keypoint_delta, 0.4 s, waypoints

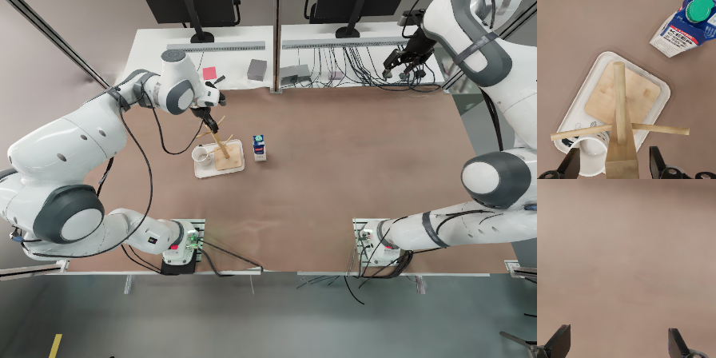R 487 562 623, -5 100 5, 98 4 18, 85. L -282 728 505, 0 100 0, 66 0 -75, 62. Camera 1055, -2 95 32, 100 2 0

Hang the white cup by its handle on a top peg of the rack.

L473432504487499510506501472
